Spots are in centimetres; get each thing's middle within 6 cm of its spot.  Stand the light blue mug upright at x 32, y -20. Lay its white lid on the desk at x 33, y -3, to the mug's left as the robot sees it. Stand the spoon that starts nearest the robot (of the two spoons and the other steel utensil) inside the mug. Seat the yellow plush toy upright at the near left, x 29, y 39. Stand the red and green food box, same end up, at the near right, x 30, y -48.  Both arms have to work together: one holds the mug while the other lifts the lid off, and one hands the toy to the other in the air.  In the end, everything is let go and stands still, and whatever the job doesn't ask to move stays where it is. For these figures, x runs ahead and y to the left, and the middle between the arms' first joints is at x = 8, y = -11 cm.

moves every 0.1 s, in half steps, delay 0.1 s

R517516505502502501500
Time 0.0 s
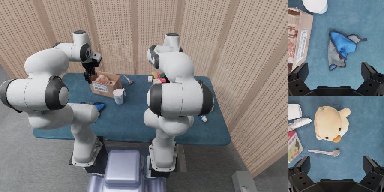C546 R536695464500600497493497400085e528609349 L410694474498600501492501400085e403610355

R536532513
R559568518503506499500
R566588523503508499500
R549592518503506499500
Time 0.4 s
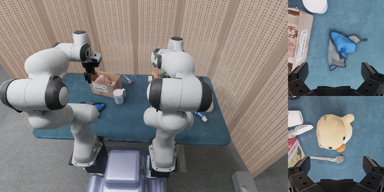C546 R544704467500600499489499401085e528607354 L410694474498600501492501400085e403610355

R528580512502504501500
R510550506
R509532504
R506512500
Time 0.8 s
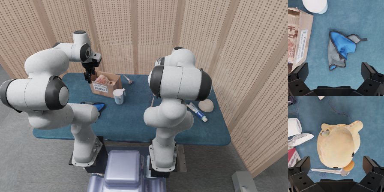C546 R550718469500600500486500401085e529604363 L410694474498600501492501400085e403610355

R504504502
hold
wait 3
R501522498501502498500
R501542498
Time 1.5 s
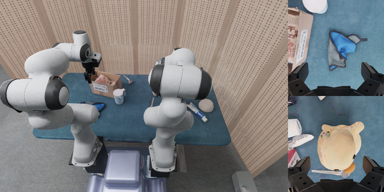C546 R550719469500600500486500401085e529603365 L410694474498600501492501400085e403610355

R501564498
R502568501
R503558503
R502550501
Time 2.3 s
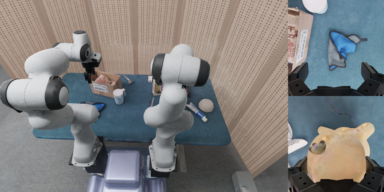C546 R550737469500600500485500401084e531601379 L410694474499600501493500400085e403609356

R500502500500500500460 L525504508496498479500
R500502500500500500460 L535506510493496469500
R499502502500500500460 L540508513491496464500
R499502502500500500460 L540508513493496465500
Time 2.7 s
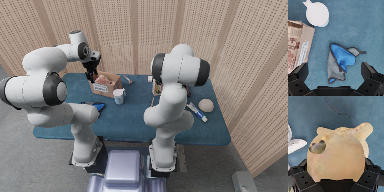C546 R550737469500600500485500401072e531601379 L415695475516599497495498400085e401608359

R499476502500500500460 L544504514493496465500
R499450502 L542506513494496463500
R491408501 L540508513492496462500
R483384499 L540506513494496463500
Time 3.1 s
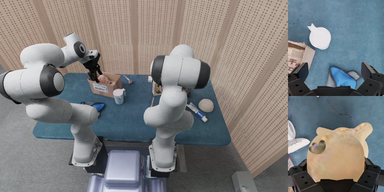C546 R550731469500600500485500401071e531602375 L424697478541591493497494400085e397606366

R445404507498492499490 L542504513493496465500
R414436514498486499490 L542504513493496465500
R382470522497484501490 L542506513491496464500
R379474525499484502490 L541506515494496463500
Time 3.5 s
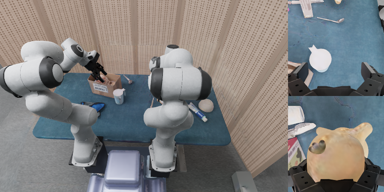C546 R538714472501600500493500400071e529604363 L433698480563577491499489401085e394604374

R375472528499484502490 L541504515494496463500
R376474526498484499490 L540506514493496465500
R376474526498484499490 L538504514493496465500
R377472529497482501490 L540504514493496465500
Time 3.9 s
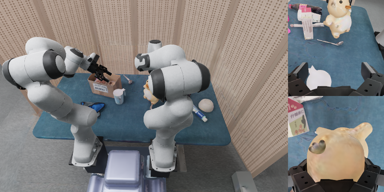C546 R512709477501600501506501400071e529603367 L441699482581557490498484401085e394602385

R380474528497482501490 L536504513494496467500
R383474525497484501490 L530506512495496472500
R400478521500488500490 L521502511496498479500
R418480515498490499490 L518500508498498484500
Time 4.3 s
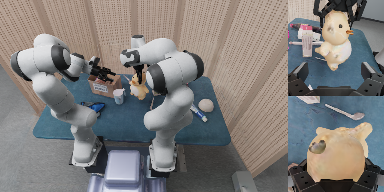C546 R487705483500600500519500402071e526602377 L448700484592538490497480402085e396602396

R450486510498492499490 L514500508498498488500
R466488508 L509502504499498491500
R488494502
R496496498
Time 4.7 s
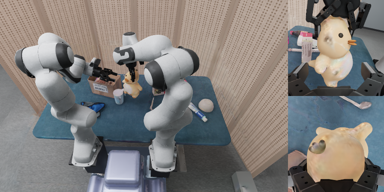C546 R477703486500600500523500403071e524602382 L451700485595531490497479402085e398602400

R502496496
R503496499
R501496498
R501496498
R501496498
hold
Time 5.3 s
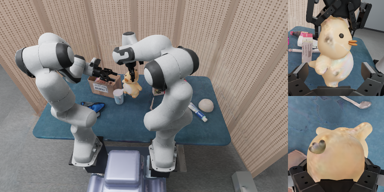C546 R476702486500600500523500403071e524602382 L451700485595531491497479402085e398602401

hold
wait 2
L517506501498502499500
L535512499496504498500
L566524497496506498500
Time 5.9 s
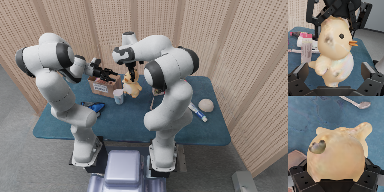C546 R476702485500600500523500403071e524602382 L451700485595530490497479402085e398602401

L583530498498506499500
L582528495
L570524494
L548516494
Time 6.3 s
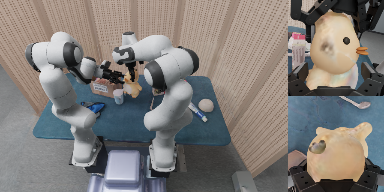C546 R476702485500600500523500403071e524602382 L468706484595529485492477403085e404603407

L539516495
L527512498
L518508499
L506504500500498500460
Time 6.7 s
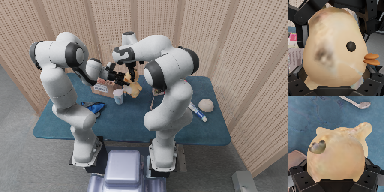C546 R477702485500600500523500403071e524602382 L476708483595529486493477403085e406603409

L502502501500498500460
L500502500500500500460
L501502498500502500460
R497498501 L501502498500502500460
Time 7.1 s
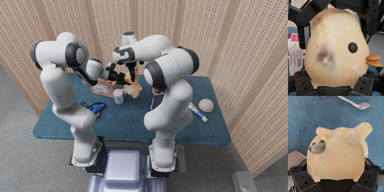C546 R477702485501600500523499403071e524602382 L476708483595529487493477403063e406603409

R497500501 L502502496500500500460
L502502496500500500460
L502502496500500500460
hold
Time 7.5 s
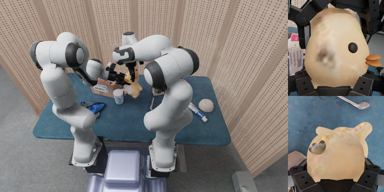C546 R477702485501600500523499403071e524602382 L476708483595529487493477403061e406603409

hold
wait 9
R497500501500500500514
R497500501500500500514
R499500502500500500514
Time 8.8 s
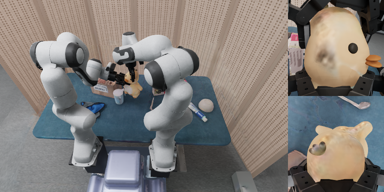C546 R477702485501600500524500403074e524602382 L476709483595529487493477403060e406603409

R499500502500502500509
R504476500 L497500503
R505450498 L496498505
R503410497 L498498506
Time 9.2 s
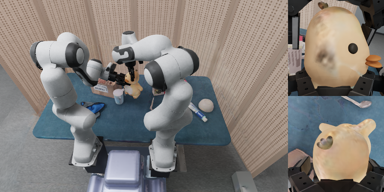C546 R476701486500600500523500403085e524602382 L477709482595529486493477403060e406603409

R500392494 L498498504
R483424495496504498500 L473496493
R468464499496508498500 L449494483500498500490
R460514503496510498500 L403490463500494500490
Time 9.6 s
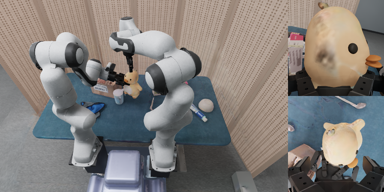C546 R473681486500600501521501402085e525602378 L474709482595529487494477403060e405603407

R464528502499510497500 L379486452498492499490
R472536504501510498500 L366486446498492499490
R473540502501510498500 L370486448498492499490
R473548502499510497500 L374492454500494500490
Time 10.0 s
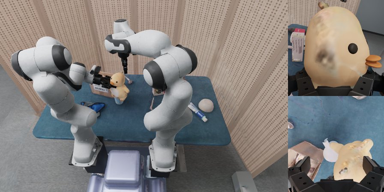C546 R465686487500600500514500401085e523602384 L449706473596528493499477403060e395602394

R474550500499510497500 L373494451498494499490
R476550501499510497500 L371500457498494499490
R478550501501510498500 L372506459500494500490
R480552502501510498500 L372514464500494500490
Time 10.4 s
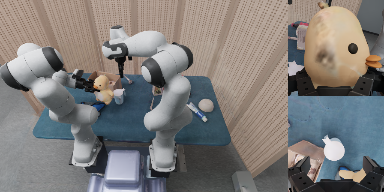C546 R459695488500600500507500400085e521602390 L423706463596528498505476403060e391603387

R480554500501510498500 L371520467497494501490
R483554499499510497500 L371526472498496499490
R485552500499510497500 L372530474498496499490
R487554501501510498500 L369538476498496499490
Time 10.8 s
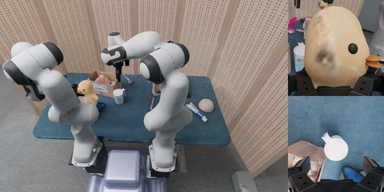C546 R454706489500600500500500400085e519603396 L396710457596528503510475404060e389604397

R489554500501510498500 L369538477500496500490
R490556498501510498500 L368536479498496499490
R490556498499510497500 L368536479498494499490
R492556499499510497500 L371538481501494498490
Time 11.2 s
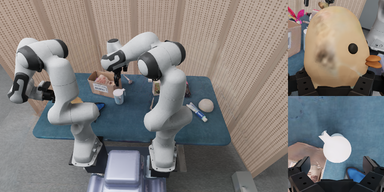C546 R451715489500600500493500400085e517605401 L372718452595529506514475404059e384610422

R494558500500508500500 L372540479501494498490
R494556500500508500500 L399548483
R494556498501510498500 L425556488
R494546498500508496500 L463548495
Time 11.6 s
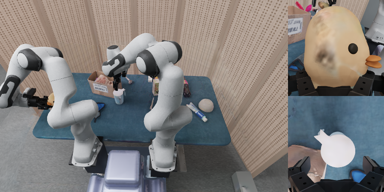C546 R449728490499600500486500401085e514607409 L346728447595529510518474405059e367627437

R496538500501506498500 L480538496
R500524500 L494514498
R504516500501504498500 L497504501
R504508495
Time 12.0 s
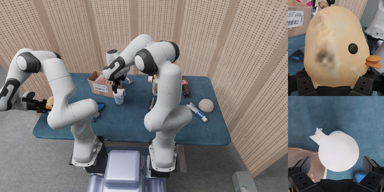C546 R447735490499600500482500402085e513609414 L342734446595528510517474405059e362633440

R504504495
R505502498
R505502498
R506502496
R504502495
R503502497
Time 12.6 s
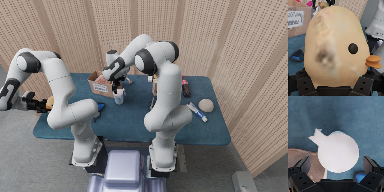C546 R447735490500600500481500402085e513609414 L342734447595528510517474405059e362633440

hold
hold
R503514497498492499500 L500516500
R502528494497486501500 L500530500
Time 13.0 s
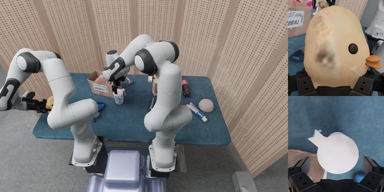C546 R447736489501600500482500402085e513610415 L342734447595528510517474405059e362634440

R502538496499490502500 L499540497
R499536502 L498538499
R499526502 L498524499
R497522501 L500516500
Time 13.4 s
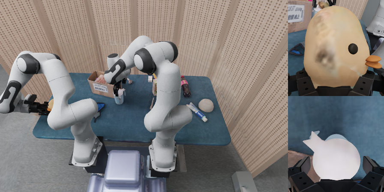C546 R448742489500600499487499401085e512611417 L342741446595528510517474405059e360638442

R497516501 L500506500500500500526
R499510502 L500504500500500500526
R500504500 L498502499500500500526
L498502499500500500519
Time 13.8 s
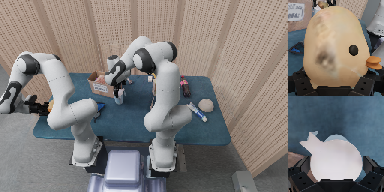C546 R448745489500600499487500401085e511612419 L342743447596528510517474405070e359639442

R500502500500500500460 L479496498500500500510
R500502500500500500460 L461488495
R500502500500500500460 L430474492
R500502500500500500460 L414466492
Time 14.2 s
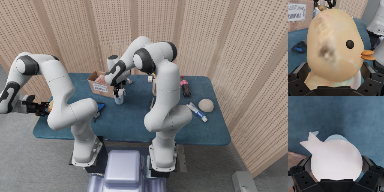C546 R448744489500600500487500401077e511612419 L336741446595528510518474405085e357640441

R500502500500500500460 L441440516
R500502500500500500460 L479418539
R500478500 L516398561
R500454500 L523394564
